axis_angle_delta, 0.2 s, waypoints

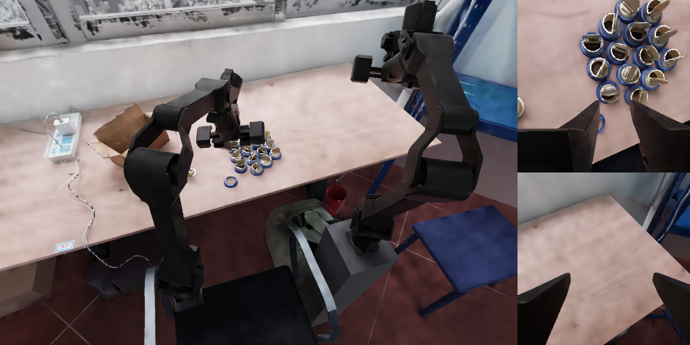R 315 -387 270, 68 -32 -66, -44 -90 -2, 86. L 339 26 102, 22 -20 -96, -31 -94 12, 30. Camera -214 121 658, 61 -18 -77, -29 -96 0

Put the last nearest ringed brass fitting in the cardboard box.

right gripper: 8.6
left position: -2.2 -4.5 -1.8; rotation: -0.11 -0.07 -0.99 9.8; gripper: 3.0
